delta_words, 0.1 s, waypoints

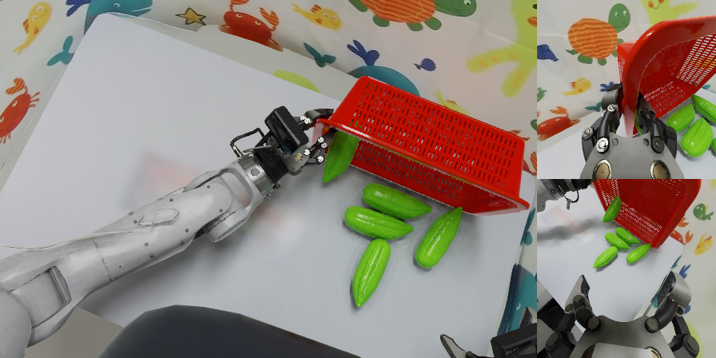R 315 796 -4, -25 50 83, 96 0 29, 121. L 109 824 323, 80 -7 59, 60 8 -80, 11. Camera 1013, 0 97 26, 100 0 0

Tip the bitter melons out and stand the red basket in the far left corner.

R right 0 tipaway 0 L left 3 down 6 near 6 tipaway 8 tipright 3 close 11
